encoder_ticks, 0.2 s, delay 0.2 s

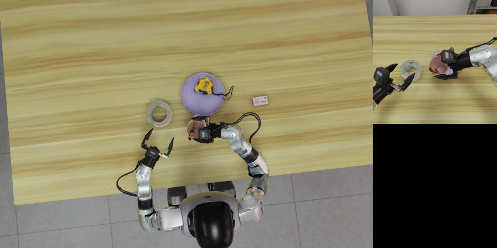R joints -42 -29 25 -10 2 34 64, 307 19 177, 20 82 -54, -95 3 -31, 74. L joints 11 29 11 -31 -26 23 -29, 292 149 173, 86 -50 -12, 50 86 3, 84. Camera 246 58 1412, 7 -1 -100, -10 -100 0
1567,1721,2328,1933,2072,2435,2777,74,2168,2373,2173,1692,1754,2307,1713,84

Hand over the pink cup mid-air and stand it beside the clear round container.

1614,1793,2241,1845,2115,2670,2684,34,2177,2387,2149,1673,1749,2318,1688,84
